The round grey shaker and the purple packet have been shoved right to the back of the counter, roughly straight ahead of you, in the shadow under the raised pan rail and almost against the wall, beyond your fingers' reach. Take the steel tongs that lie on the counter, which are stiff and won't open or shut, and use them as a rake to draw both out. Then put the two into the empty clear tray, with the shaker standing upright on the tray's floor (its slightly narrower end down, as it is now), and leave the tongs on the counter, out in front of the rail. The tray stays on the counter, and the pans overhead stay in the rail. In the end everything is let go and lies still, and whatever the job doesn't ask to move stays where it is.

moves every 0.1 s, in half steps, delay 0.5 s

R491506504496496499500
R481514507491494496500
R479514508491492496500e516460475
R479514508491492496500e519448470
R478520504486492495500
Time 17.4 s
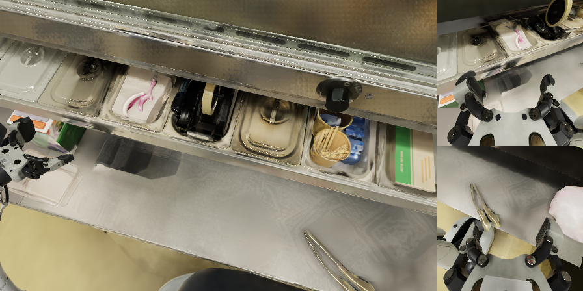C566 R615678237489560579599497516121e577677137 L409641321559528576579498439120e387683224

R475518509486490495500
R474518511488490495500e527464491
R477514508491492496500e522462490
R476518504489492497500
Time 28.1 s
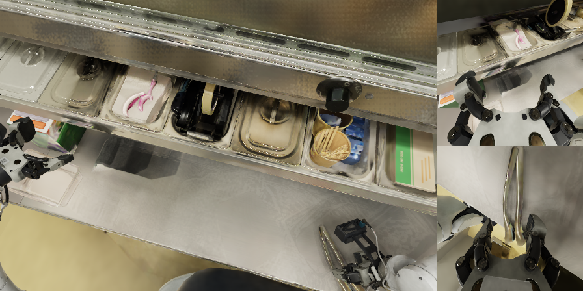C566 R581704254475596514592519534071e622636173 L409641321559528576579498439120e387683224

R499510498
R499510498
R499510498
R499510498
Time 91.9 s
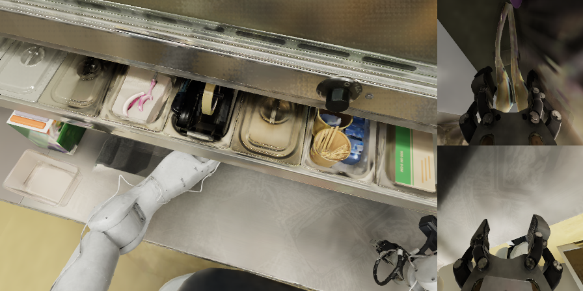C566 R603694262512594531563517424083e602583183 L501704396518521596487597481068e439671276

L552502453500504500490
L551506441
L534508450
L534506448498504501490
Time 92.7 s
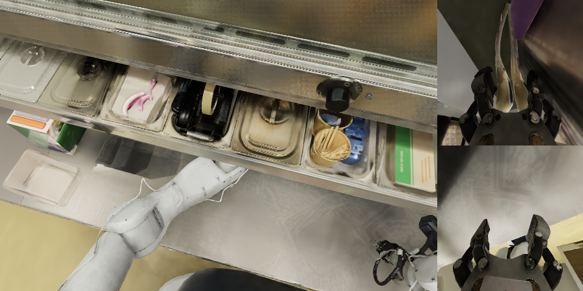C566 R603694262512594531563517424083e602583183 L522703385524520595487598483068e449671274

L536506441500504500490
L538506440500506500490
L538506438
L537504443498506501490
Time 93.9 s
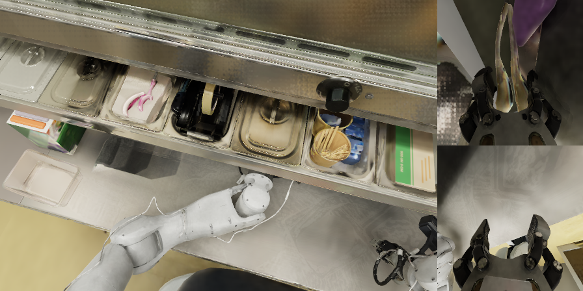C566 R603694262512594531563517424083e602583183 L544703352536520591484598485067e447680267

L515502463500530500490
L513502463500530500490
L511502464500530500490
L509502463500528500490
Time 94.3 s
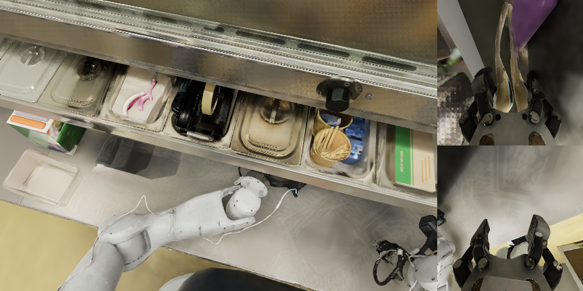C566 R603694262512594531563517424083e602583183 L549704345555520581481597488067e440680268

L507500463500528500490
L506500461498530501490
L502500462500530500490
L500500463500528500490
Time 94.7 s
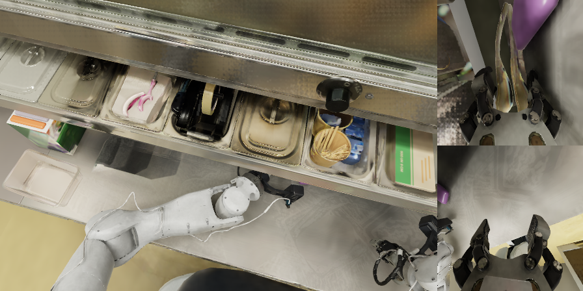C566 R603694262512594531563517424083e602583183 L552704337571520567479598493067e433678270

L498502461501528502490
L496500462500530500490
L495500464500530500490
L491504467500528500490
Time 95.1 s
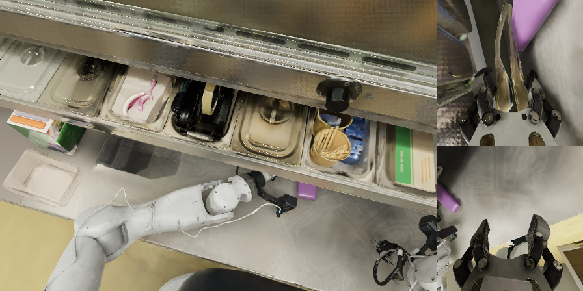C566 R603694262512594531563517424083e602583183 L554704329584520550478598498067e427676272

L489502468500528500490
L487504466498528501490
L490502484498516501490
L489502489501512502490
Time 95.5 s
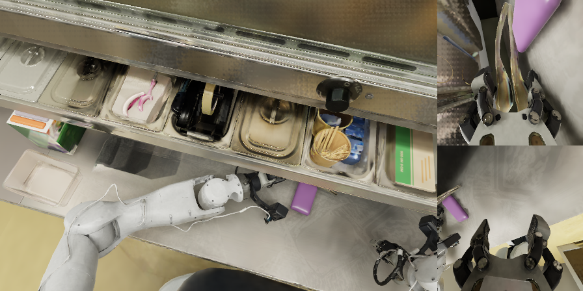C566 R603694262512594531563517424083e602583183 L554704320593520530478597503067e423673274

L489500480500516500490
L489502480500518500490
L494504491498510501490
L495502495498506501490
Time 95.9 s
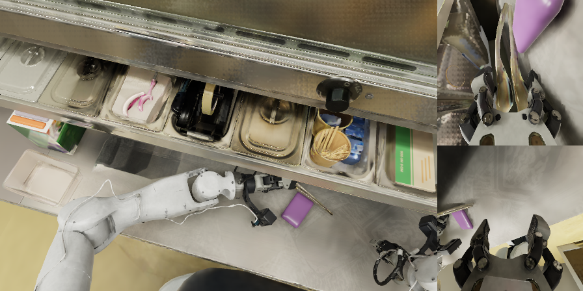C566 R603694262512594531563517424083e602583183 L553704313597520511479598507067e420670276

L494500491498508501490
L494500491500508500490
L492502494500508500490
L492502492498508501490
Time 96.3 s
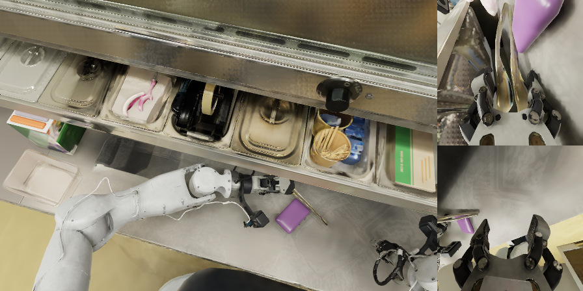C566 R603694262512594531563517424083e602583183 L551704309598520500480597510067e420669277

L492502494498506501490
L495502495500506500490
L498502499
hold
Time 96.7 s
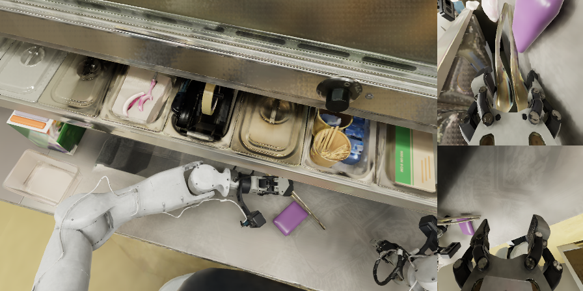C566 R603694262512594531563517424083e602583183 L550704307598521494480597511067e420668277

hold
hold
hold
L495500495
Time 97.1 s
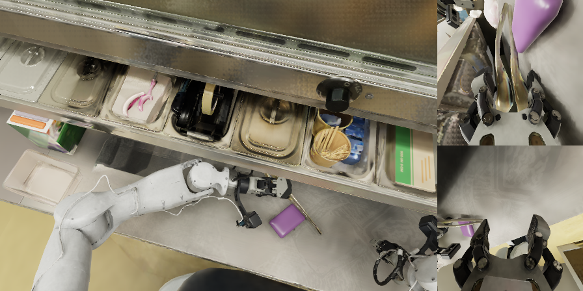C566 R603694262512594531563517424083e602583183 L549704305597521489480597512067e420667278

L491500490
L483502484
L480502478
L479504476
L479504475502500501490
L485504483
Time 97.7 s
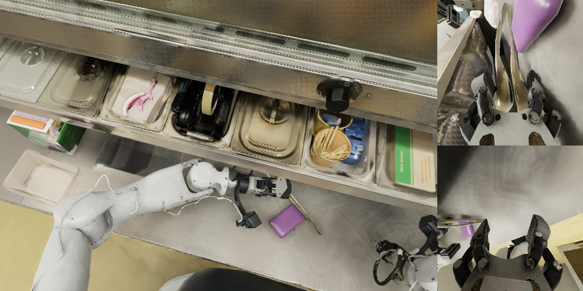C566 R603694262512594531563517424083e602583183 L548704305597521489481597512067e419667277

L494504493
L502500516498494501490
L504498532498488501490
L498492554498480499490
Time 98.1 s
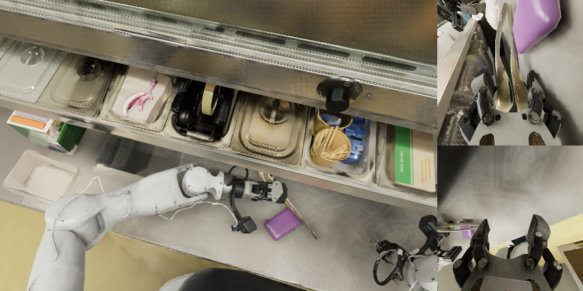C566 R603694262512594531563517424083e602583183 L545703301597520489481597512067e415667276

L491490569498474499490
L478494572500470500490
L466496567500472500490
L473498540498482499490
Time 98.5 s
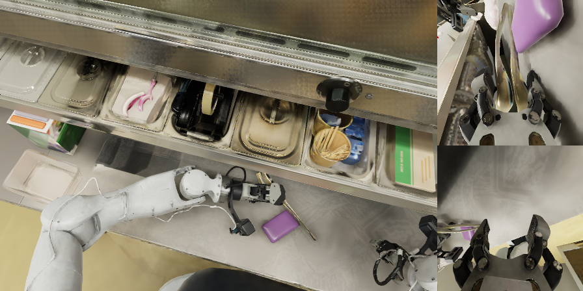C566 R603694262512594531563517424083e602583183 L544704302597521491480597512067e413667276

L471496541498482499490
L461496550500478500490
L466496544500482500490
L462498537500482500490
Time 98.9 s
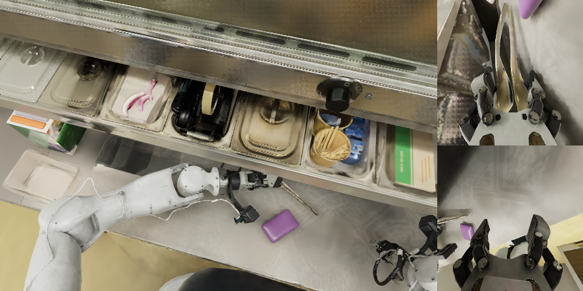C566 R603694262512594531563517424084e602583183 L541702315597520510479597508067e411667275

L451498542500478500490
L451500540500480500490
L452498537500482500490
L446498539499480498490
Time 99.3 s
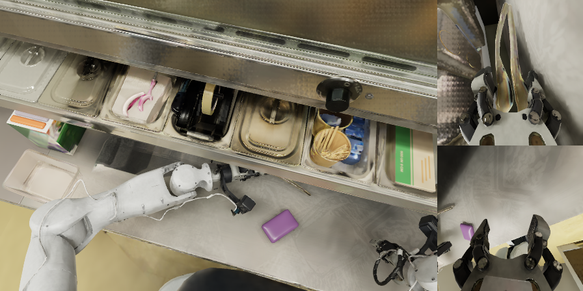C566 R603694262512594531563517424084e602583183 L535702325595520523479598504067e407667273

L442498540500480500490
L444498538500480500490
L440496541500478500490e476504479
L444498538500480500490e478504479
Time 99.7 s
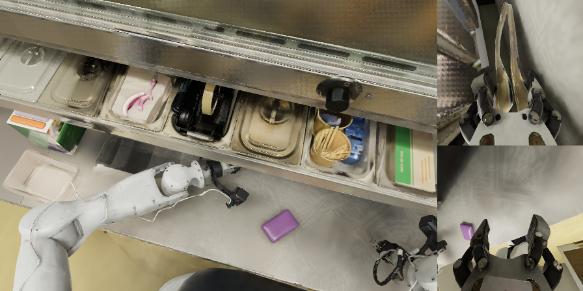C566 R603694262512594531563517424084e602583183 L526702333591520536478598501067e402666271

L442500538500480500490
L440500539500480500490
L442498538500480500490
L444496538500480500490
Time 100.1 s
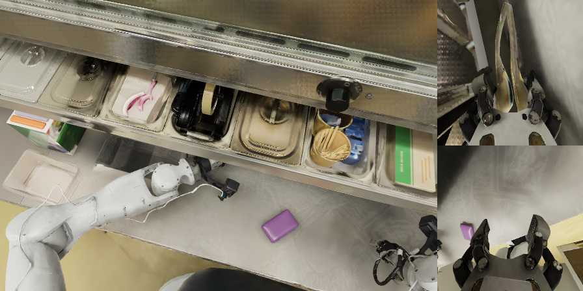C566 R603694262512594531563517424084e602583183 L515701341585520549479598498067e397666268

L440496541500480500490
L440498541500480500490
L438500541500482500490
L437500542500482500490
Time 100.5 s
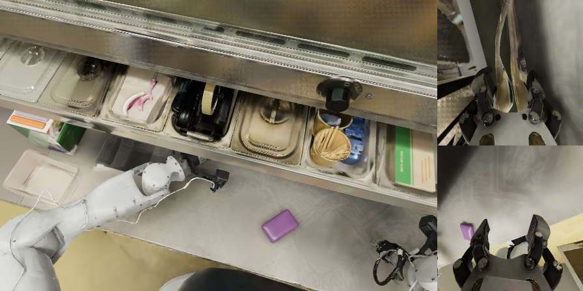C566 R603694262512594531563517424084e602583183 L503702349577520561479598494067e393665265

L431500545502480501490
L458498528502488501490
L457500526500490500490
L445500535500486500490
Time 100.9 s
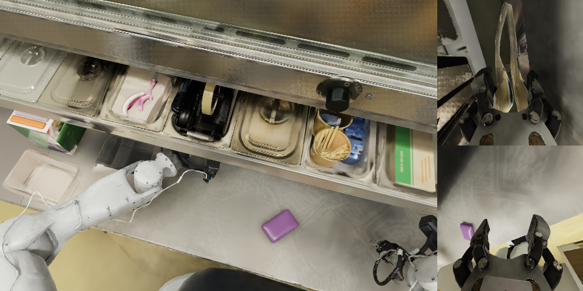C566 R603694262512594531563517424084e602583183 L492701357568520571480598491067e391664264

L429500546501482502490
L454498531500488500490
L454498529500488500490e498508492
L443500536500486500490e500508492
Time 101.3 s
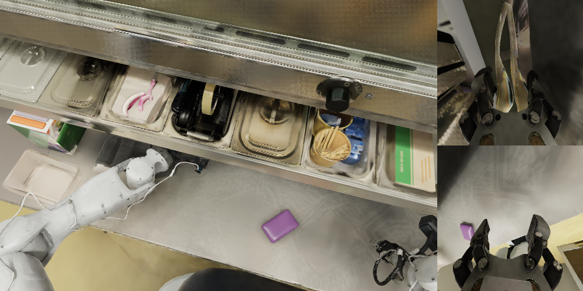C566 R603694262512594531563517424084e602583183 L481702364560520578481598489067e389663263

L433502543501482502490
L456502528500488500490
L458500530500488500490
L446498537502486499490
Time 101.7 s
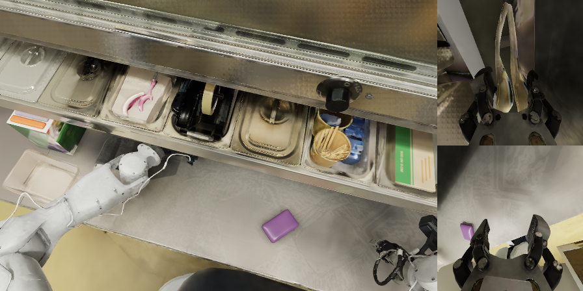C566 R603694262512594531563517424084e602583183 L471702370552520583482598487067e388663262

L434496546502482501490
L460496529500488500490
L473498538500488500490
L469500556500482500490
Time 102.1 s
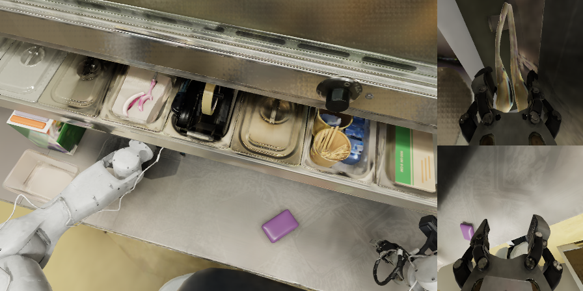C566 R603694262512594531563517424084e602583183 L461703377544521587483598485067e388664261

L472496545502486501490
L497494542502490501490
L510500547500488500490
L516498545500490500490
